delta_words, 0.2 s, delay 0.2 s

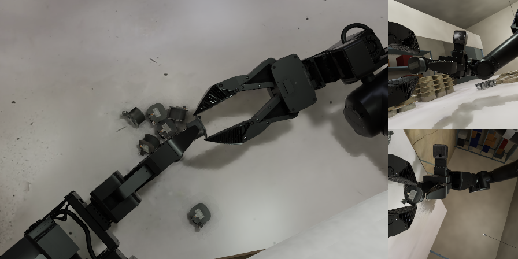R 16 667 228, -89 2 -45, -42 -36 83, 36. L -6 667 216, 76 -8 65, -13 95 27, 39. Camera 827, 0 95 31, 100 0 0

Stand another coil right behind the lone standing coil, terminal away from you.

R away 1 tipaway 1 tipright 1 close 11 L left 12 down 1 near 8 tipaway 0 open 1
